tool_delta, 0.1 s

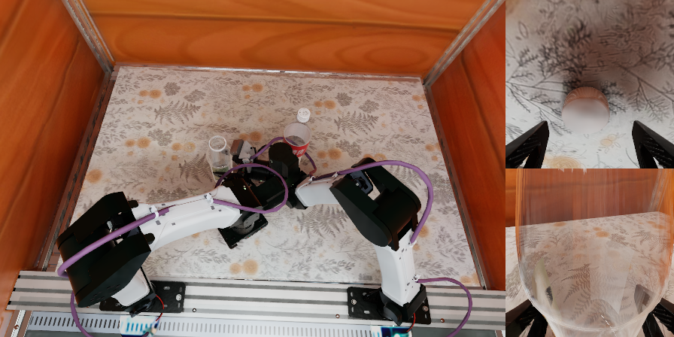R -72 698 347, -95 15 27, 27 1 96, 68. L -11 748 170, 1 100 -1, 83 -1 56, 65. Camera 779, 2 90 43, 100 -2 0

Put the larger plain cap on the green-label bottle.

R496500499499498500489 L500497514502500500501
